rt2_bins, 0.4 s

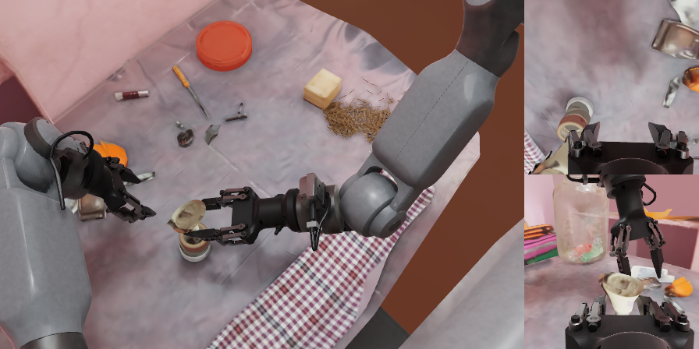R 442 26 124, 67 66 -33, 70 -71 0, 44. L 543 54 103, -11 -39 -92, 97 -26 0, 72. Camera 116 171 968, 33 -31 -89, -69 -73 0

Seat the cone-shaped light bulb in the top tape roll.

0 128 128 112 128 128 128 255 128 128 128 128 128 128 49
